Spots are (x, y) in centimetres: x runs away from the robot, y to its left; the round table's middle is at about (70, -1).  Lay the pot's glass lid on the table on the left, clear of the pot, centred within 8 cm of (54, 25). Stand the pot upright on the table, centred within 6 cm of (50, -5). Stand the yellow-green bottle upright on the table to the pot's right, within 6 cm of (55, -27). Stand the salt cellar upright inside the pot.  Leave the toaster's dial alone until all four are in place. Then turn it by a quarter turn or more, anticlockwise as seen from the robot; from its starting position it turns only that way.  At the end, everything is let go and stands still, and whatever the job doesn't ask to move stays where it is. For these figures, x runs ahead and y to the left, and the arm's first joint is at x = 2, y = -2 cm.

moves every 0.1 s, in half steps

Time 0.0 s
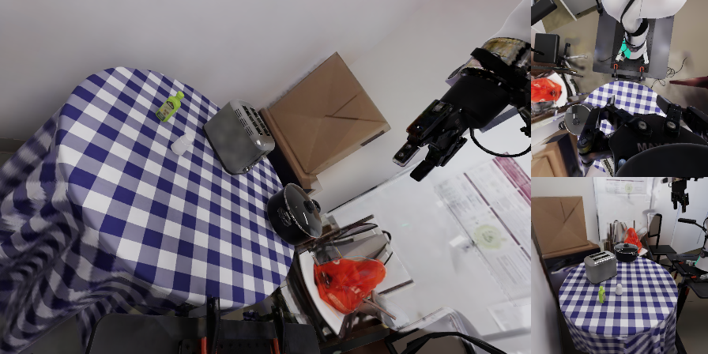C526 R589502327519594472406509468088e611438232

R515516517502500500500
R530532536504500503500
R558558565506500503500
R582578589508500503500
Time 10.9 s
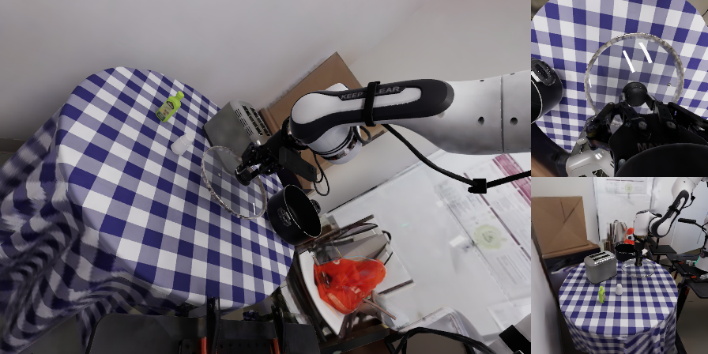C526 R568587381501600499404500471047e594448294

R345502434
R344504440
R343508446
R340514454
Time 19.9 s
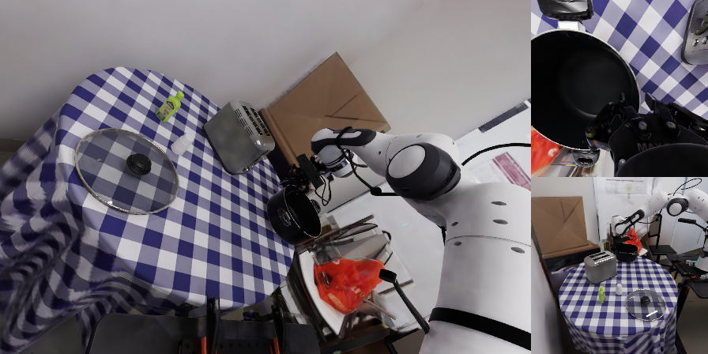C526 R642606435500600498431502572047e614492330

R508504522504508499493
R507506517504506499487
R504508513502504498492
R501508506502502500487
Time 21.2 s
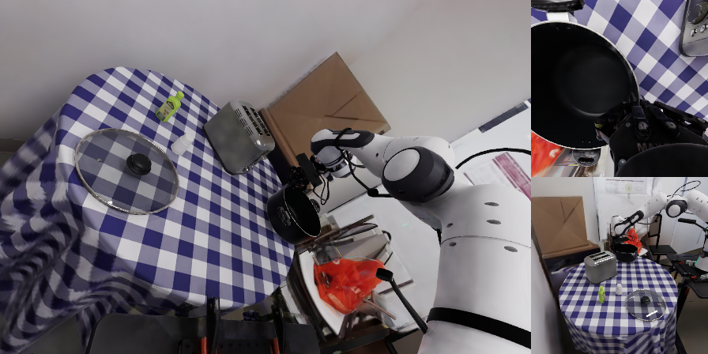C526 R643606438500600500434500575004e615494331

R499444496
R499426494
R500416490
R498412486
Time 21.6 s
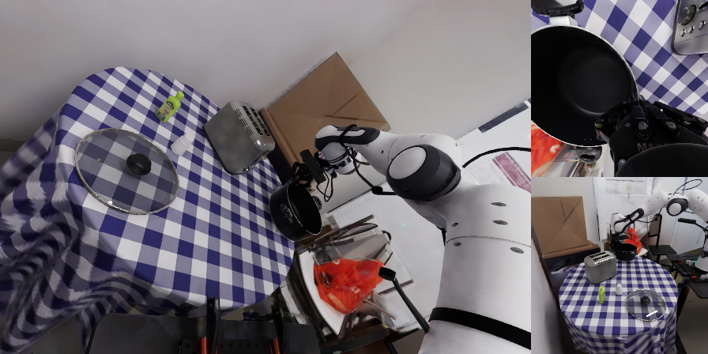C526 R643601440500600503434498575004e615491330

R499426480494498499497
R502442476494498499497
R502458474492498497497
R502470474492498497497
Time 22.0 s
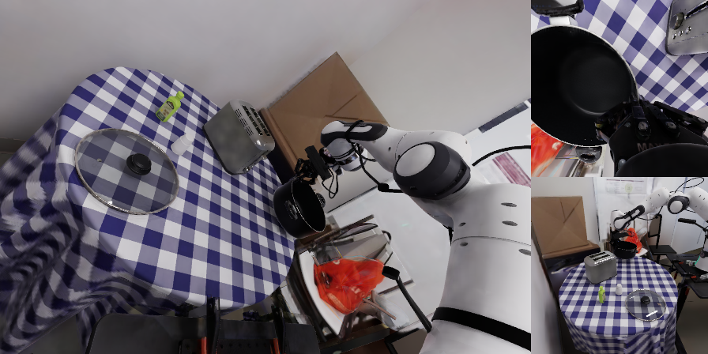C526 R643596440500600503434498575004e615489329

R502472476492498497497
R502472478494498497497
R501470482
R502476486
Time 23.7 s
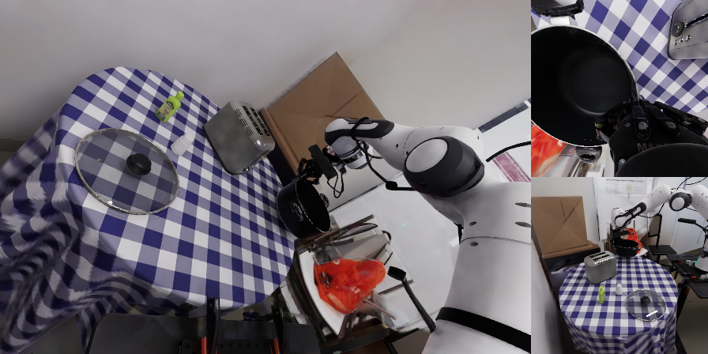C526 R643592437501600500433501574004e613484327

R423504450
R398498423
R377490399
R370482382
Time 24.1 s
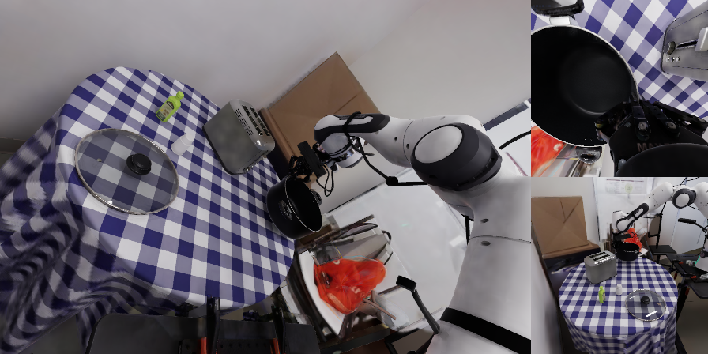C526 R629595432502600501432500573004e607478324

R372478372
R375476367
R379478365
R381480368
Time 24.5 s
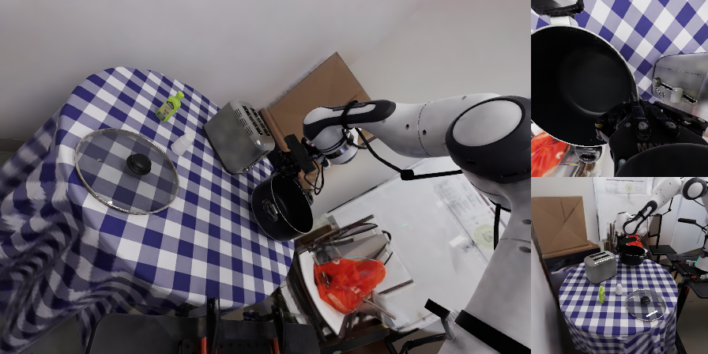C526 R609595418502600501432501573004e599467317

R381480370
R382482372
R382482374
R382482374
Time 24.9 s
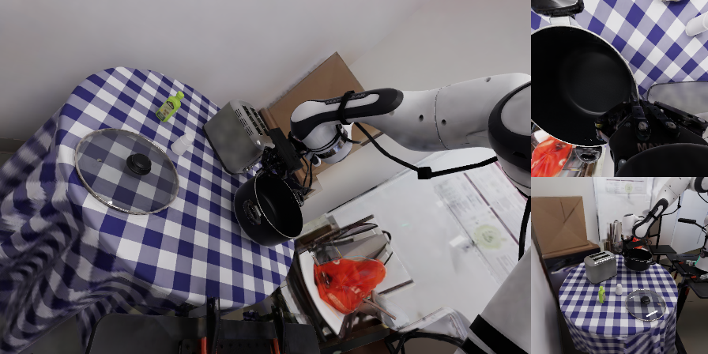C526 R591595404502600500432501573004e592459309

R382484376
R383486378
R401502393
R421518407
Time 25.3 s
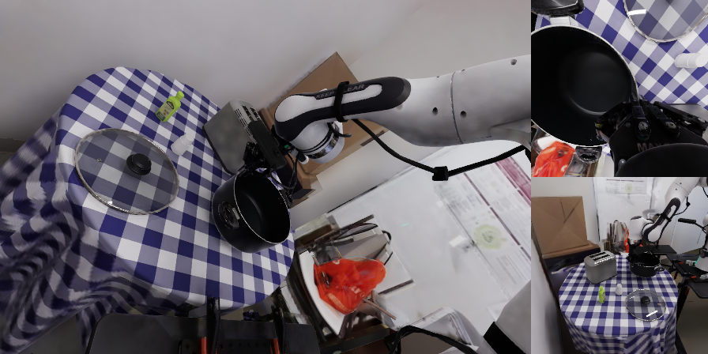C526 R573596390502600501432501573004e587455302

R457532434
R483538456
R501538474
R505540485
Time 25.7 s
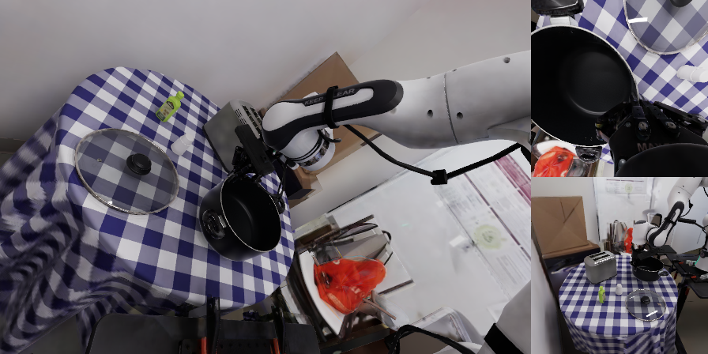C526 R569601385502600501432501573004e585455301

R502538488
R500538488497504504497
R496526489497504504497
R493516491497504506497
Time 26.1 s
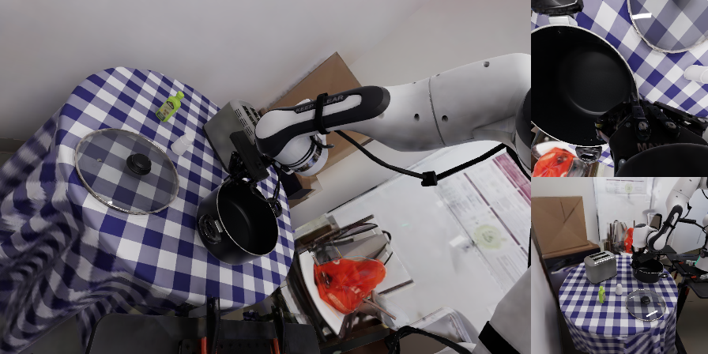C526 R570605384503600501432502573004e584457304

R493508493499504506497
R493508493499504506497
R493508493499504506497
R493508491499504506497
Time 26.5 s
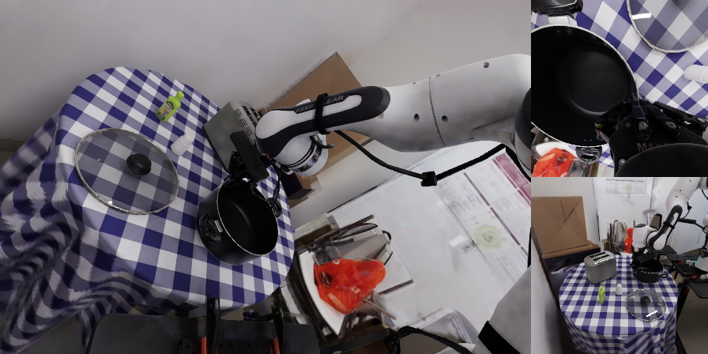C526 R570605384503600501432501573004e584458304

R493506491499504504540
R493506491499504504540
R495504491498502502540
R499504492498500502536
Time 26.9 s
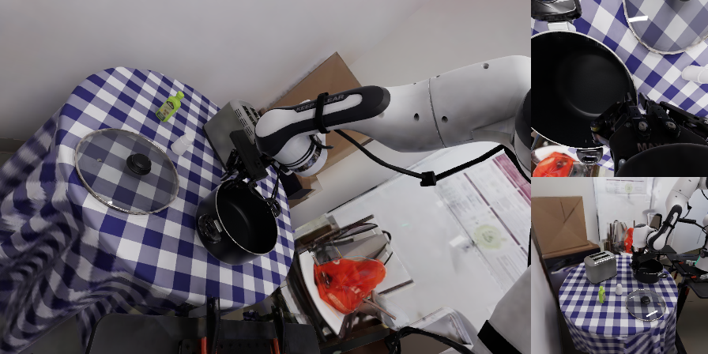C526 R569605384501600501433500575027e585458304

R503504492498500500527
R505504495498500500518
R505502497500498500510
hold
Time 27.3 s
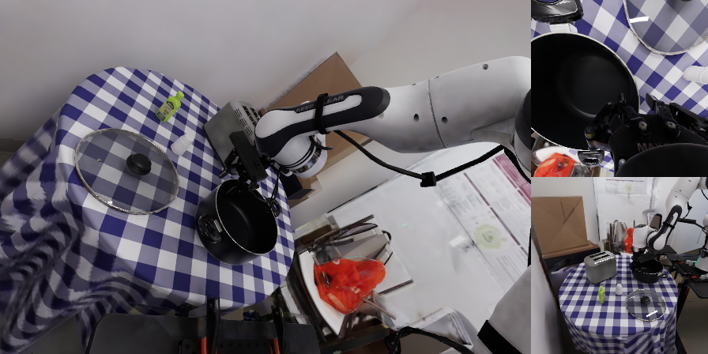C526 R569606383501600500434500575050e585458304

hold
hold
hold
R495470503502494498500
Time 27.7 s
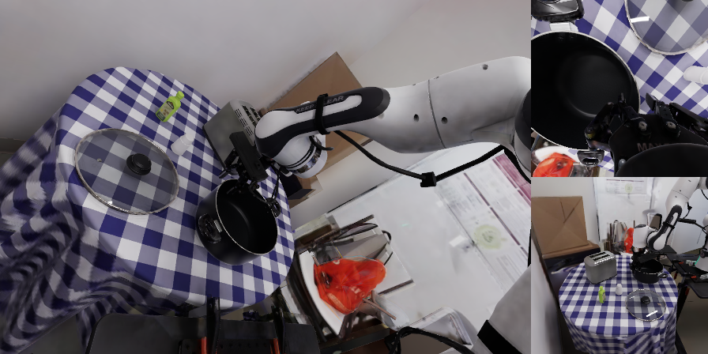C526 R569606384501600500433500574050e585457304

R493440505505488497500
R468406523509478493500
R447378537512468490500
R413394556512464488509
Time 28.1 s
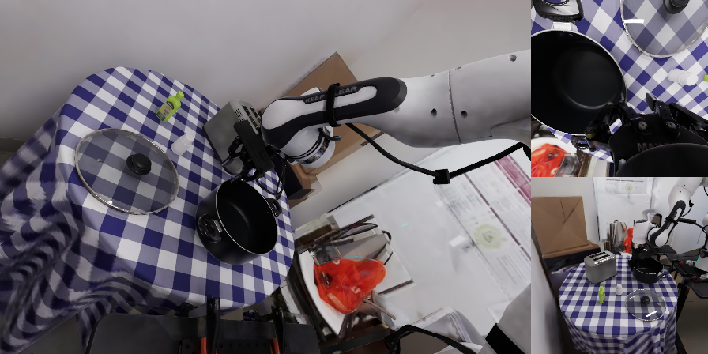C526 R563595388501600506426496567051e585454300

R390420574511464486509
R377458590511466484513
R372490604509468483505
R369514613511470482510
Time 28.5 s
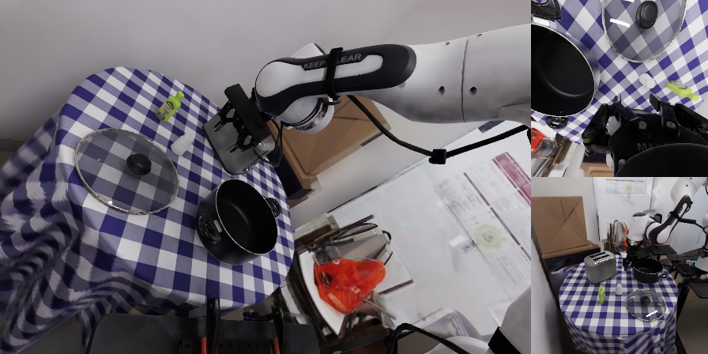C526 R544585399502599513415494553065e580456299

R367526621511470482505
R367528623511470482510
R369526623511470482505
R376520618511472484509
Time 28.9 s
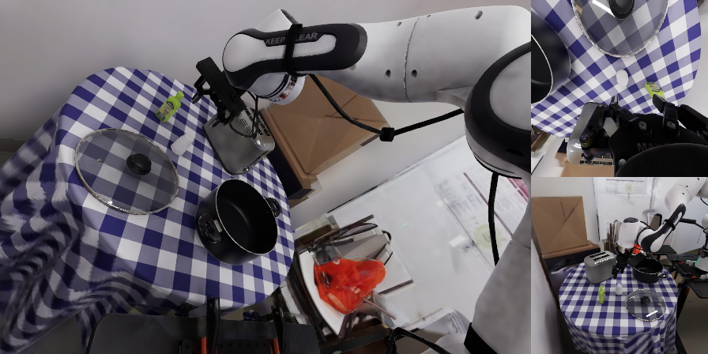C526 R525587413503598519408495539076e570468307

R381518613511474484500
R400514598509478483506
R414514587509482485500
R444512563508488487500
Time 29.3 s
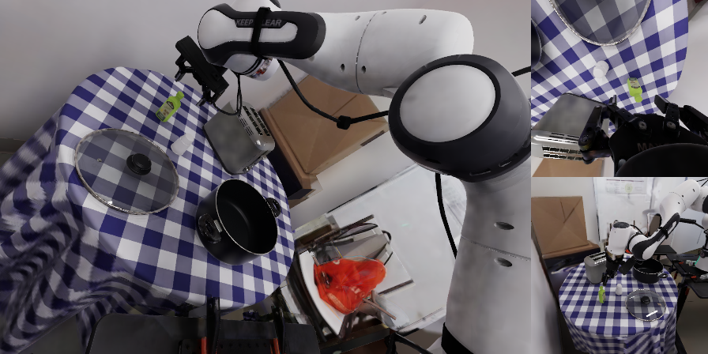C526 R510589424504597523405496530082e564482313

R470508545506492489500
R487506528504496489500
R497500520504498490500
R499498516504498490500
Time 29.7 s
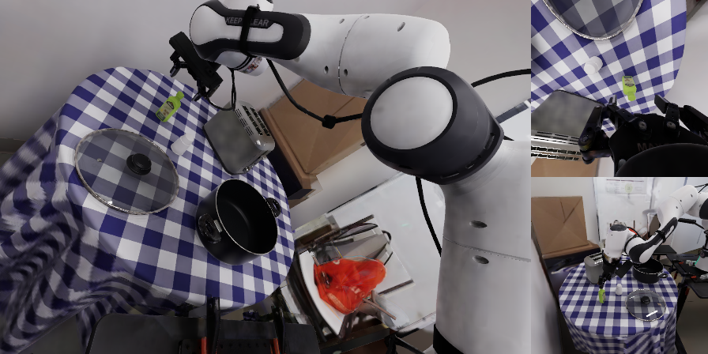C526 R507590427504597524404497527082e563487315

R504498513502498490500
R502498511501500492500
R501500508
R499500506
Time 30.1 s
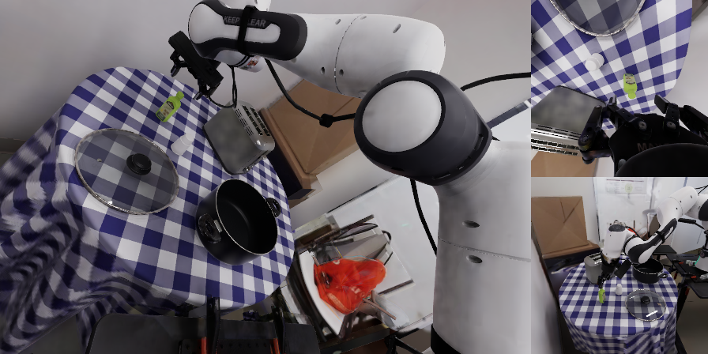C526 R507590429507597525403500526082e562489315

hold
hold
hold
hold
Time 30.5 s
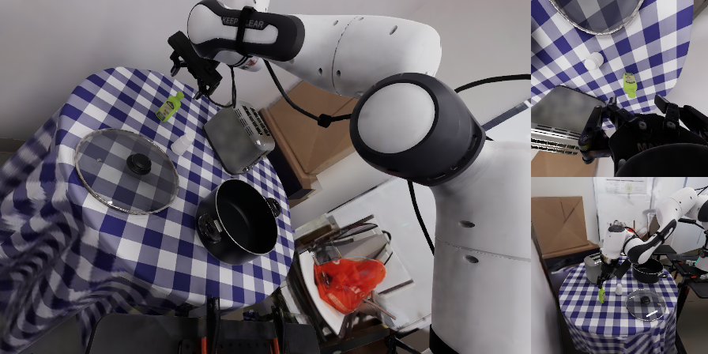C526 R507590429507597525404500527082e562490315

R501498496
R501498496
R501498496
R501498496
R501498496
R504524503500498500500
R507548509500496500500
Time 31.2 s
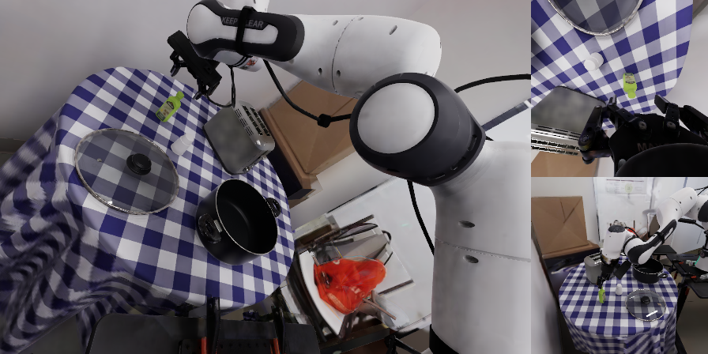C526 R507590429508597525404501527082e562491316

R509580520500494500500
R507602530502492500500
R503604539504490503500
R501596543504490503500
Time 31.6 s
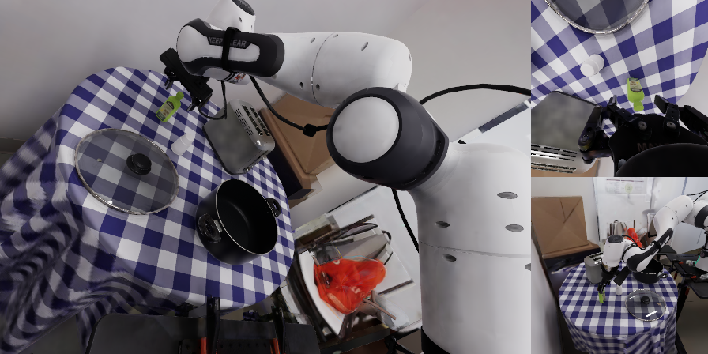C526 R510603430510597524404503527082e561498318

R495566538503490505500
R492536533503490505500
R487514526503490507493
R488500522503492507493
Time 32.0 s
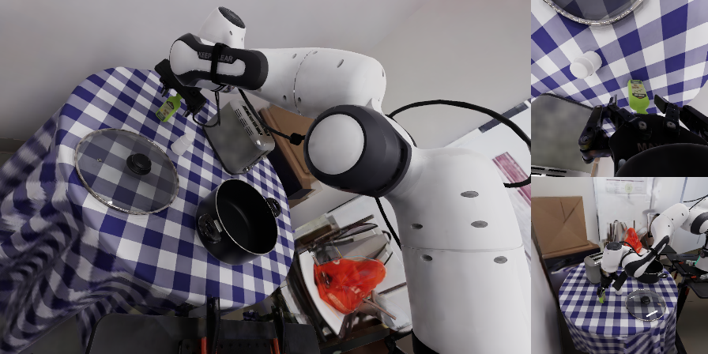C526 R510609432510596524404503526078e561505320

R489498516503492507490
R491500515501492506500
R492504511501492504493
R494504509501494504500
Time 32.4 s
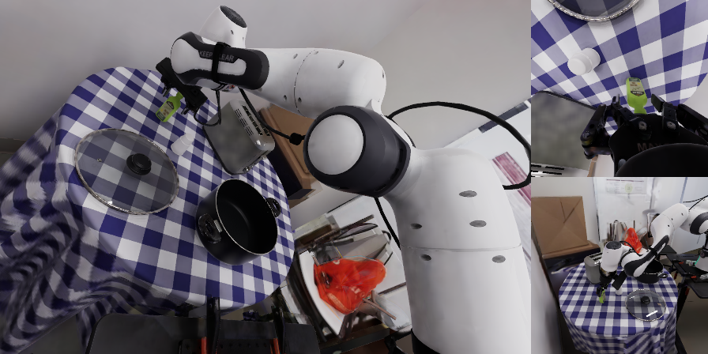C526 R510609433508596525403502524069e562506320

R495504507501496504492
R495502503
R496500499500500502460
R496498497500500500460
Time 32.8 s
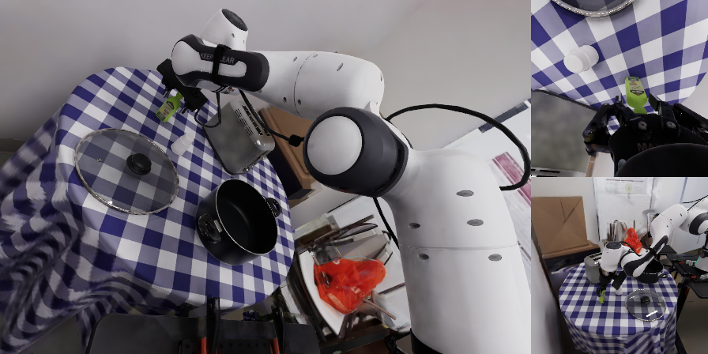C526 R509609434506596526403500523057e562506320

R496498497500500500460
R498498498500500500460
R498478498498500500460
R498460498498500500461
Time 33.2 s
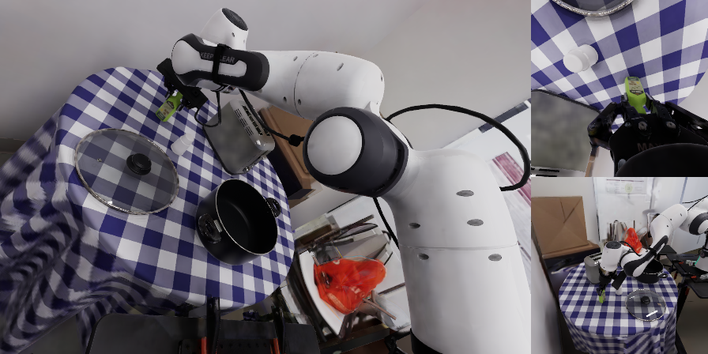C526 R509609435506596526403500522039e562506320

R501436496498500500461
R503418492498502500461
R506430487
R512452480494502497490
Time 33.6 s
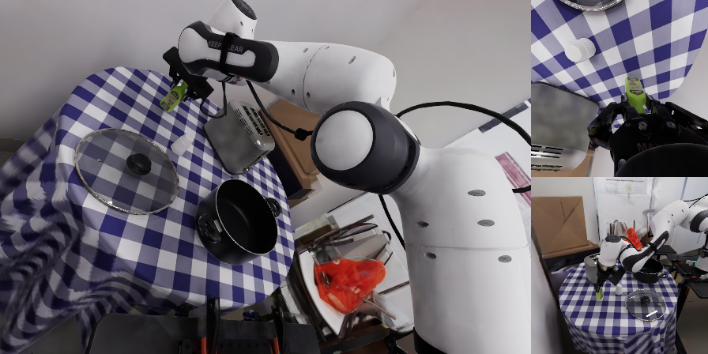C526 R507600437504596529402498522039e563503320

R515476474492502497490
R515490472493502495490
R515494472493502495490
R513492474492502497490
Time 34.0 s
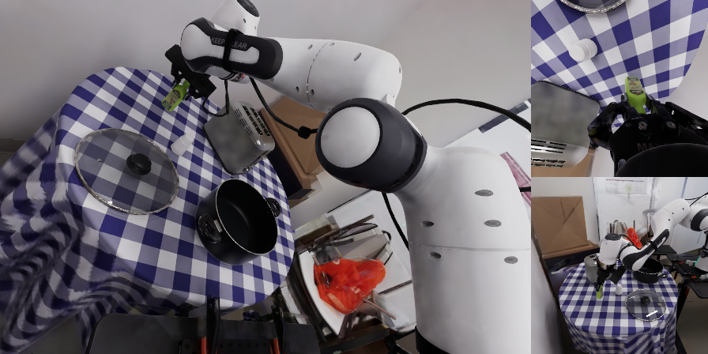C526 R508599437505596528403499522039e563501320

R512492478492502497490
R509492481494502497490
R506498487
R503502492
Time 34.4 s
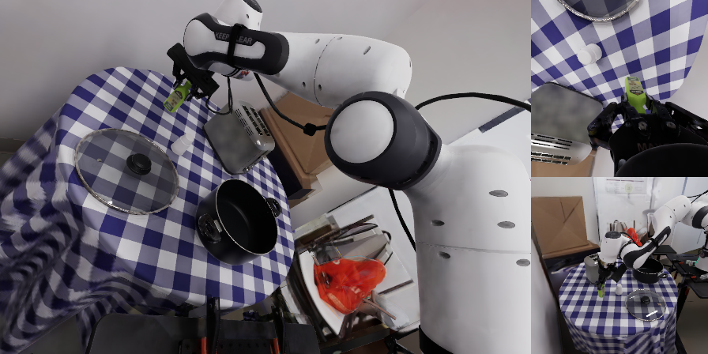C526 R509597434507596526403501523039e563498319

R500506498
R500506502
R499504504
R497502506
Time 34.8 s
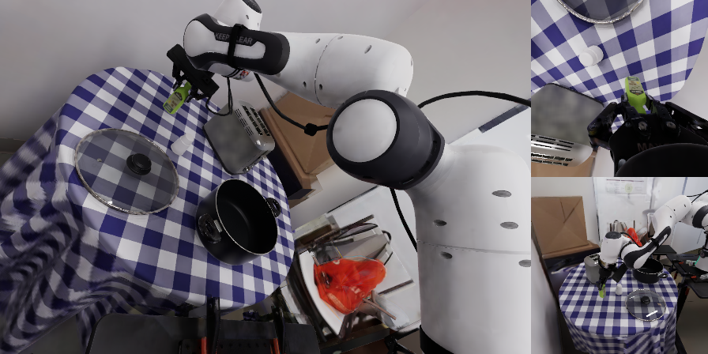C526 R509598433507597525403501523039e563498319

R497500506
R497500506
R497500506
R497500506
R497500506
R501472504
R506442503502504500490
R532408491502506500490
R557384475500510500490
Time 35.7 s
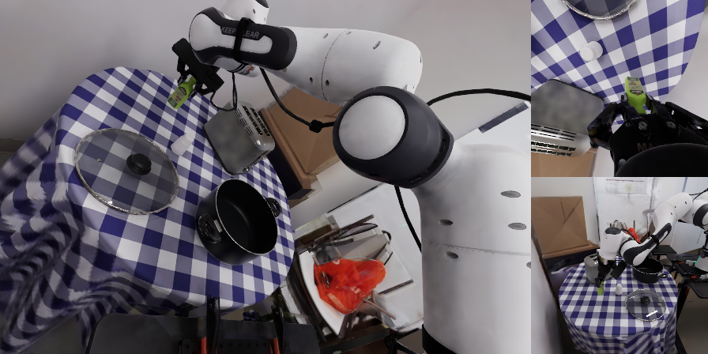C526 R510591435506596527403500524039e564494318

R592398451496512499490
R617422433494512499490
R638452416494512499490
R650474408496512501490
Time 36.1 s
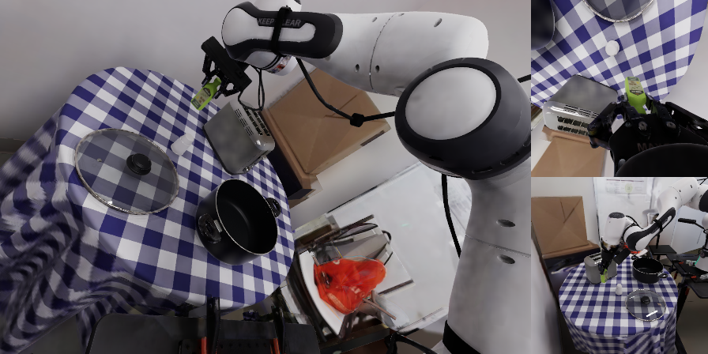C526 R525579432509596526404501530039e569477313

R663486401498510502490
R670488396498510502490
R675486394498508502490
R676484397500504500490
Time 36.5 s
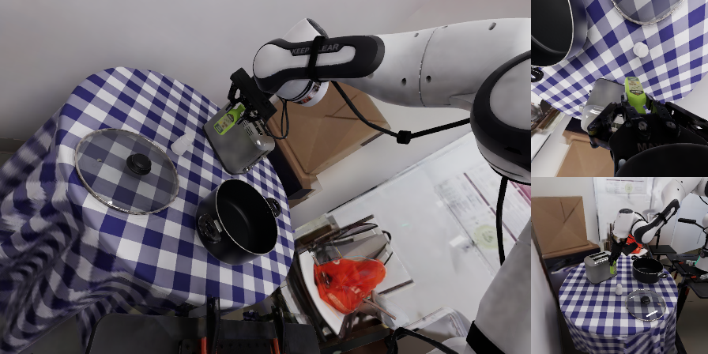C526 R550578423510596524407501538039e578463306

R675482403500502500490
R675480407500502500490
R673480414500502500490
R672480422502502500490
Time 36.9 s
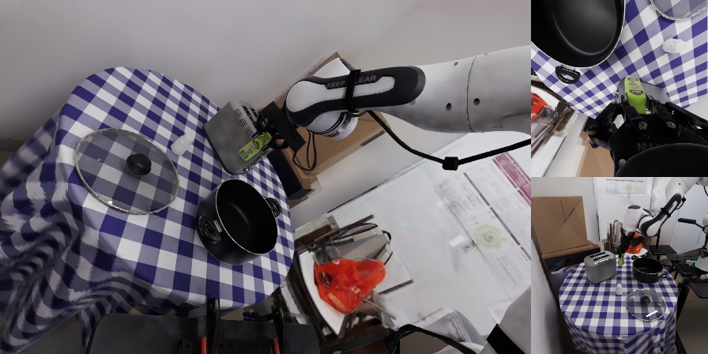C526 R577576413511597523410501543039e588453300

R670482430502502498490
R669482436502500498490
R668484442502500498490
R667484448502500498490
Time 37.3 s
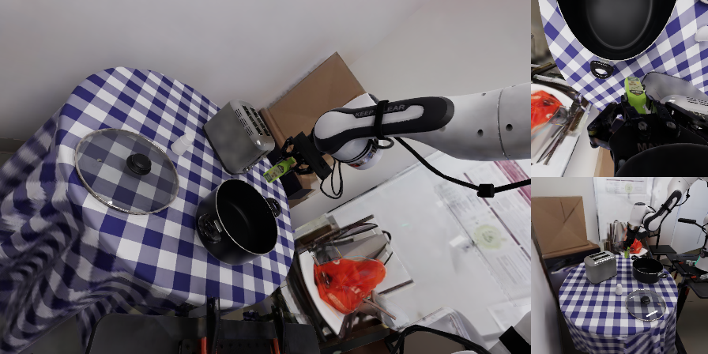C526 R605575406513597522412501547039e598448295

R666494454502500500490
R664502457502502500490
R653530462502502500490
R644556468502502500490
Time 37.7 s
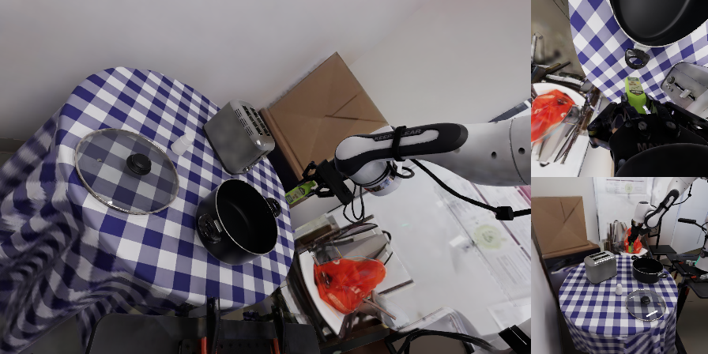C526 R632576401514597522414501551039e606447295

R601602477
R565642487
R525660498
R501662506
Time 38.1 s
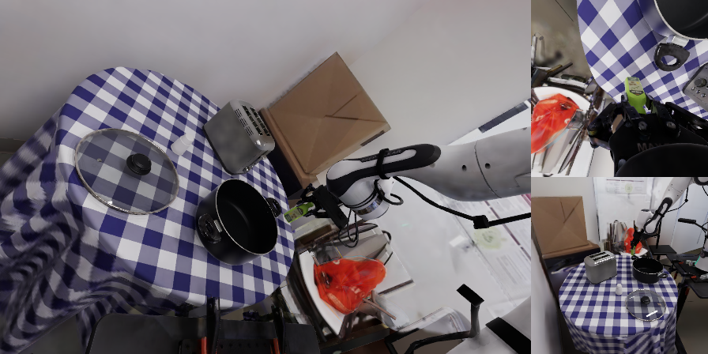C526 R644592397514597521415501553039e610453303

R492628511
R493594517
R495560519
R497540520
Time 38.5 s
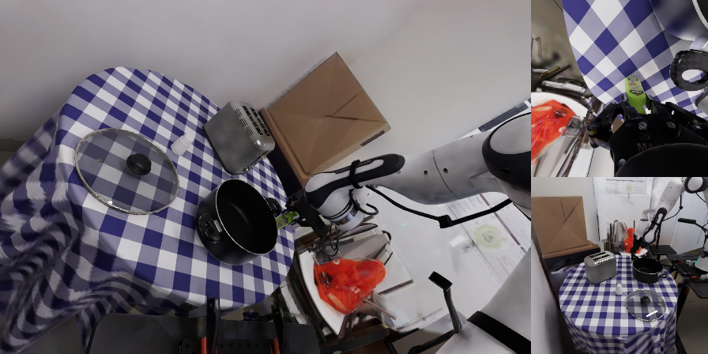C526 R644607397515597521415502552039e610461312

R497524518
R495514515
R494510511
R494508511
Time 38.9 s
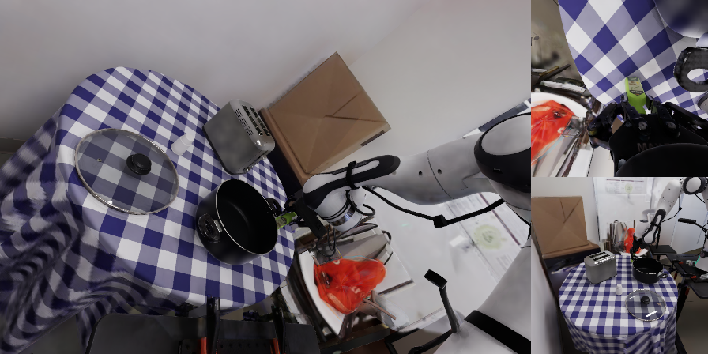C526 R644608397515597521415502552039e611463314

R492508509
R492508509
R495506507502498502537
R497504506502498500537
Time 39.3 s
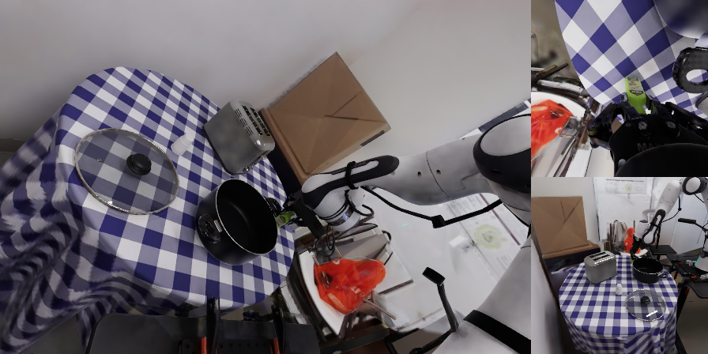C526 R643609398514597522414501551042e611463314

R499502504502500500537
R500500502500500500530
R498500500500500500521
R500498498500500500513
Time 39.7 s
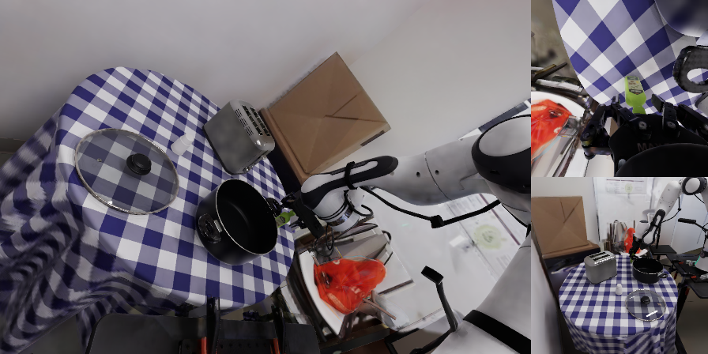C526 R643609399514596523414500551074e612464314

R500498498
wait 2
R496470497498504502500
R494442497497508504500
R472398499495518505500
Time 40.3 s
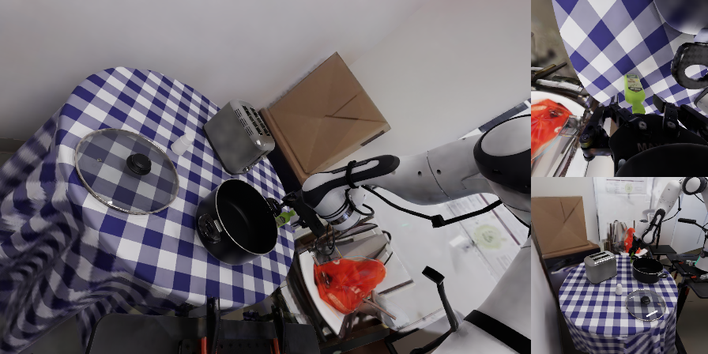C526 R643607400514596523414500552076e611462313

R448362497490526508500
R401364499488532510500
R360380498488536512500
R336426496490534512500
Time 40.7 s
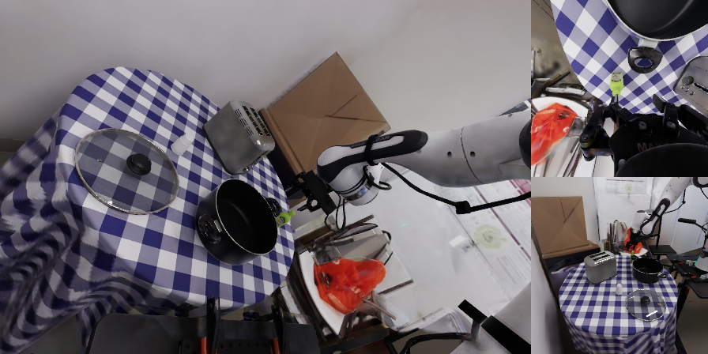C526 R630589403511598518421498562076e604454304

R330466495488534508500
R334496496489532506500
R342510499489532504500
R344516507489532504505
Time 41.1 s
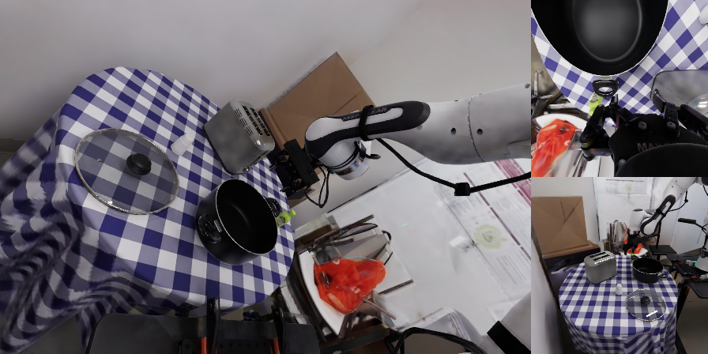C526 R602587403508599513429496571076e595453301

R345520514489532504505
R343520517489532504505
R340522521489532504500
R340522521489532502500
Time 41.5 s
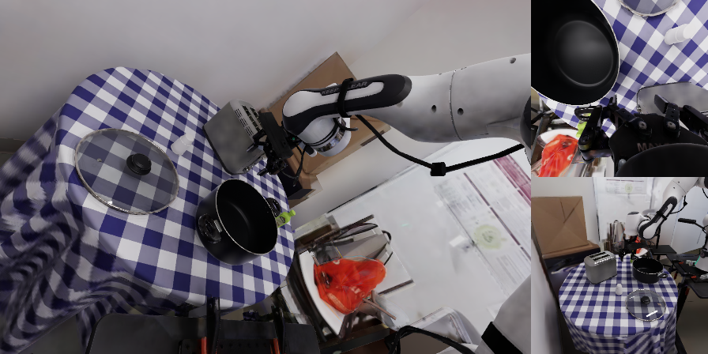C526 R577589405504600509439496579082e586457303

R338522523489532502500
R337522524489532502500
R337520524489532502500
R343528526489532502500
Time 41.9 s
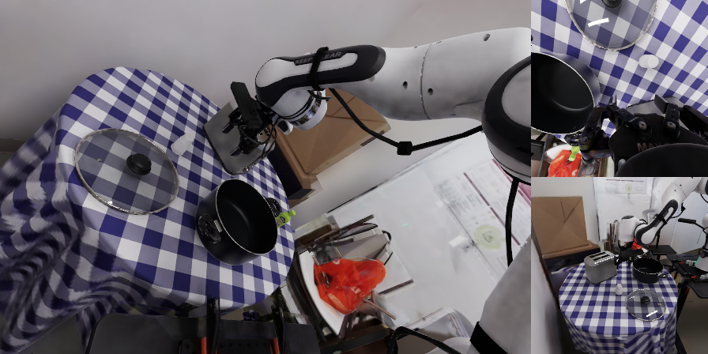C526 R551591407501600505448497586082e577464307

R347534526489530502500
R382548524492526501500
R417560522492522499500
R458550517495516495500
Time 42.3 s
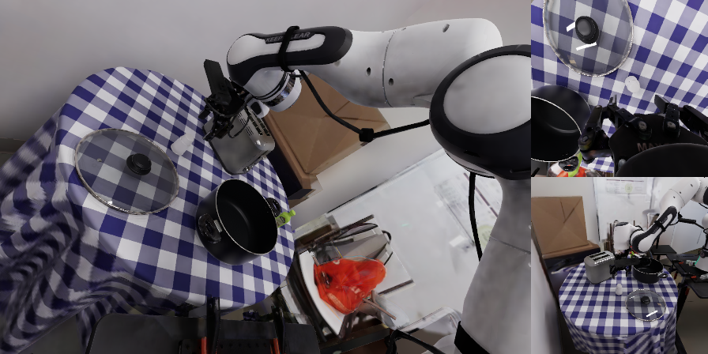C526 R533597409499600502456498590082e570472310

R485532514495514495500
R499512508497510495500
R501498504497510495500
R504492501497508495500
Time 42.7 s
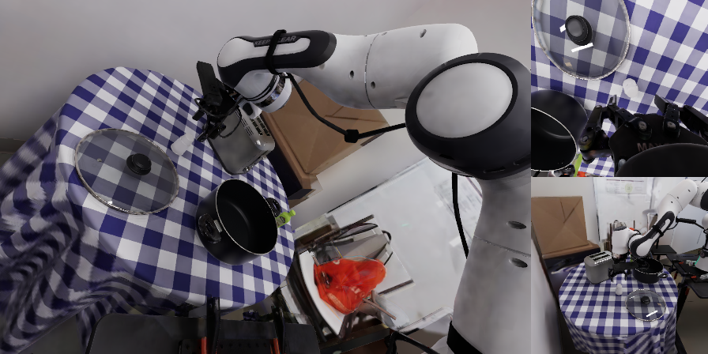C526 R531601410499600501458499591082e568477312

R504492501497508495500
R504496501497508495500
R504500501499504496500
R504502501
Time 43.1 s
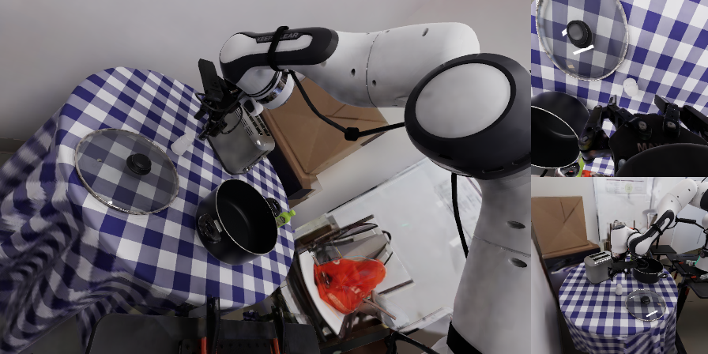C526 R532600410500600499461500592082e568477312

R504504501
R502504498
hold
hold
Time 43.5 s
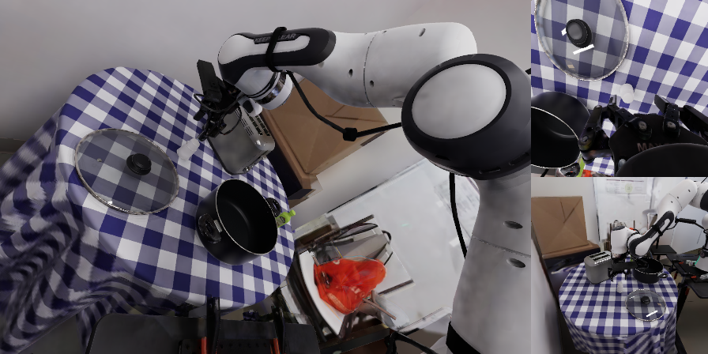C526 R532601410500600499461501592082e568477312

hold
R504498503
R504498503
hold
